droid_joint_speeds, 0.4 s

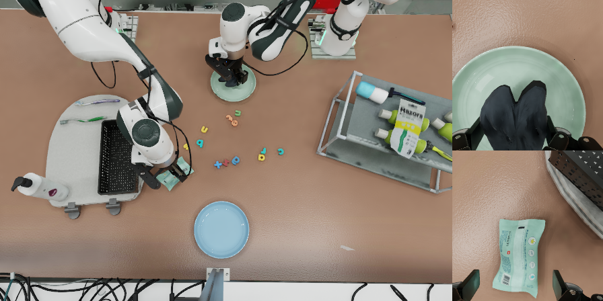R joints 22 43 9 -85 -8 128 78, 624 -171 73, 1 0 -100, -69 -72 0, 89. L joints -39 20 -25 -132 14 147 -30, 218 51 53, 0 0 -100, -71 -70 0, 74. Camera 882 21 1035, -33 0 -95, 0 100 1

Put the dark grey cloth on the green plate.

[0.03, 0.10, -0.03, 0.03, 0.00, 0.07, 0.11, 0.00, -0.02, 0.07, 0.03, -0.01, 0.07, 0.07, -0.05, 0.62]
